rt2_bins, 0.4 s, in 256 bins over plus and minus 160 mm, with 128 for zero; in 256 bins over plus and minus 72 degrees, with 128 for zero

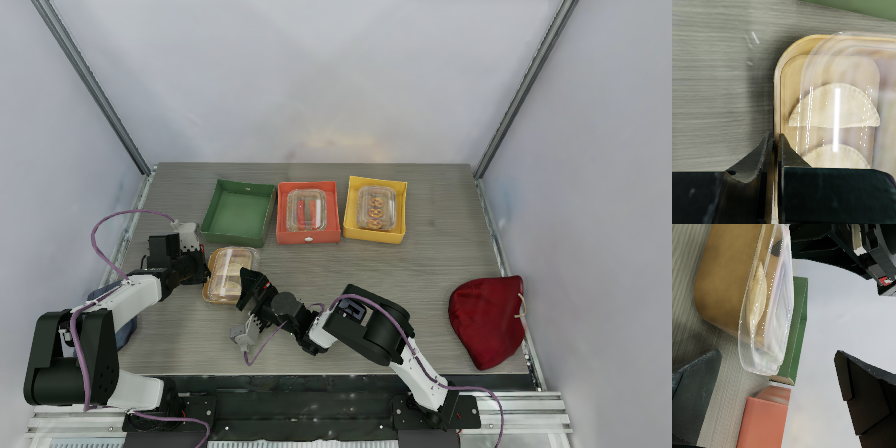R 300 155 62, 48 85 -22, 10 20 98, 93. L 346 283 41, 63 -16 -76, -1 -98 20, 3. Camera -92 -46 940, 55 -3 -83, -1 -100 3

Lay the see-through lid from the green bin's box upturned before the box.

0 128 128 128 128 128 128 1 128 128 128 128 128 127 255
